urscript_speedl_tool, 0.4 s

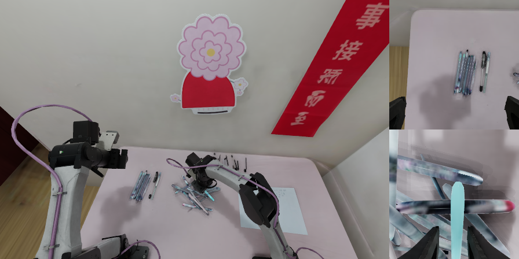R 62 871 346, 0 100 0, 70 0 71, 25. L -295 585 343, 1 88 48, 100 1 -4, 90. Camera 896, 2 76 65, 100 -3 0

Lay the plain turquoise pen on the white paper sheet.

speedl(in_tool([-0.001, 0.000, 0.000, 0.00, 0.01, 0.00]), a=5) # right
rq_move(187) # right
speedl(in_tool([0.000, 0.000, 0.000, 0.00, 0.00, 0.00]), a=5) # left
rq_move(0) # left
